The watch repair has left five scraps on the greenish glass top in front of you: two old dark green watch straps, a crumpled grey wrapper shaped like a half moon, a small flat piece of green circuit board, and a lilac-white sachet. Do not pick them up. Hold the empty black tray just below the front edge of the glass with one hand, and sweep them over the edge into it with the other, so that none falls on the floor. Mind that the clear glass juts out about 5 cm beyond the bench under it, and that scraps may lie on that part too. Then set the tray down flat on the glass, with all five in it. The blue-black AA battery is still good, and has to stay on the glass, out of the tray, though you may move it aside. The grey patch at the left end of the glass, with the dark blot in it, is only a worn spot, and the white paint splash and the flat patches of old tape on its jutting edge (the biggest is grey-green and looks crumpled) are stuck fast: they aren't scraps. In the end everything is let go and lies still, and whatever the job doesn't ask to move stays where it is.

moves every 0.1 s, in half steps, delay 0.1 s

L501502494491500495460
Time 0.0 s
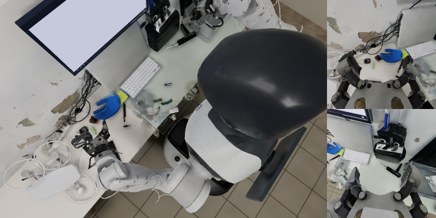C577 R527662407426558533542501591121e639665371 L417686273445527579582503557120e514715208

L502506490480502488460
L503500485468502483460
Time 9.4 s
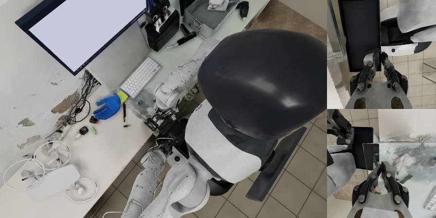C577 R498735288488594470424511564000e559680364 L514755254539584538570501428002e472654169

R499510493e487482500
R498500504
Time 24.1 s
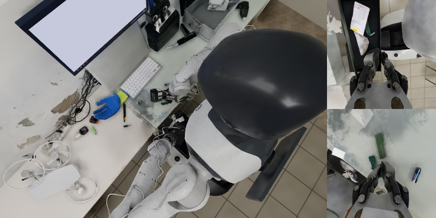C577 R505744320469595492491505599000e580671378 L521756269537584539569503427002e468668179

R505502459499490498500 L520498512
R508502452499482498500e483514488 L519500510501502502499
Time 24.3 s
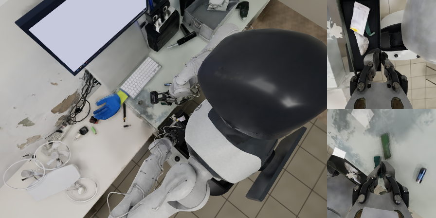C577 R505744317469595492490505599000e579672378 L523755270538584539568503427002e467670180

R510504453499476498500e487514490 L516500510
R513504450493472498500 L522498511502502499499
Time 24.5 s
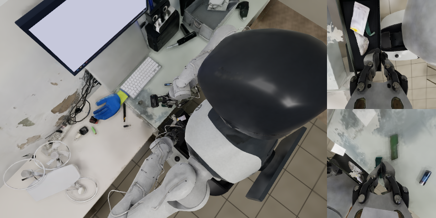C577 R506745313470595490483505598000e577673377 L523756271537584539568505427002e467671181

R514502455491472495500 L520498512503504500499
R517502458489472493500 L519500510
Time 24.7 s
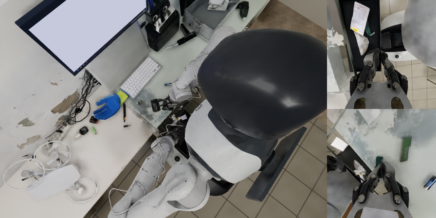C577 R507745308472595484473508596000e576674376 L525755272537584540567505426002e467673183

R517502458489474493500 L519498510
R518500459491476492500 L520498512502502499499
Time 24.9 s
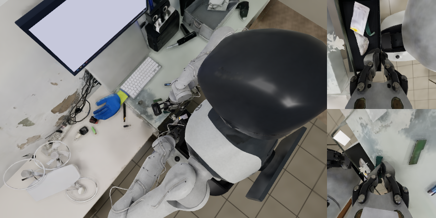C577 R509745303476594477463513592000e575674375 L526755274537584540566506426002e467674184

R521500459490474490500 L518498509
R521500462490474490500 L515500506503502500499
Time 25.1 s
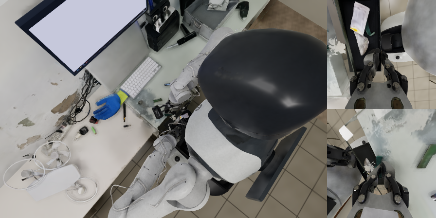C577 R511744299481594472455517588000e574674375 L527755275537584540566507425002e467675185

R522502464488476489500 L510502502
R526502463486474486500 L507500499
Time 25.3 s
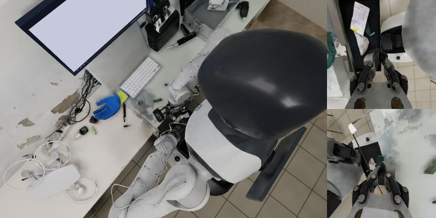C577 R513744295487593466448523582000e572675374 L528755275537584541566508425002e467676185

R526502466485478481500 L504500499
R525502467484482480500 L504500499
